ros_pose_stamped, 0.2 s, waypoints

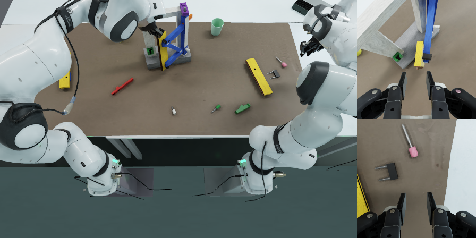R 505 -655 186, 10 0 -99, 8 -100 0, 31. L 481 105 350, 41 -15 -90, -55 -83 -11, 34. Camera -226 3 1034, 40 0 -92, -1 -100 0
right_pose: {position: {x: 0.5050, y: -0.6548, z: 0.1855}, orientation: {x: -0.998, y: -0.041, z: -0.050, w: 0.000}}
right_gripper: {position: 0.0315}
left_pose: {position: {x: 0.4810, y: 0.1054, z: 0.3497}, orientation: {x: 0.930, y: -0.291, z: 0.225, w: 0.011}}
left_gripper: {position: 0.0336}

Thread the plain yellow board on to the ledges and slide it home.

right_pose: {position: {x: 0.5048, y: -0.6556, z: 0.1854}, orientation: {x: -0.998, y: -0.038, z: -0.050, w: 0.003}}
right_gripper: {position: 0.0318}
left_pose: {position: {x: 0.4921, y: 0.0947, z: 0.3472}, orientation: {x: 0.930, y: -0.317, z: 0.179, w: 0.047}}
left_gripper: {position: 0.0338}
